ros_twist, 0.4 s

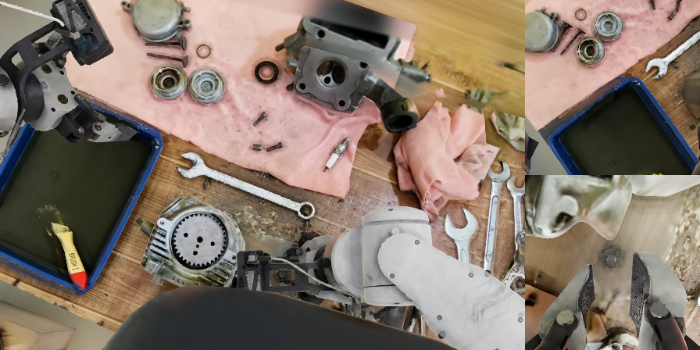R 245 -7 49, -14 46 -88, 95 30 0, 25. L 391 257 233, 48 -48 -73, -70 -71 0, 120. Camera 184 11 1044, 18 5 -98, 26 -97 0

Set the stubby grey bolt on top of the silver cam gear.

right_twist: {linear: {x: -0.003, y: 0.002, z: -0.011}, angular: {x: 0.00, y: 0.00, z: 0.00}}
right_gripper: {position: 0.026}
left_twist: {linear: {x: 0.000, y: 0.000, z: 0.000}, angular: {x: 0.00, y: 0.00, z: 0.00}}
left_gripper: {position: 0.120}
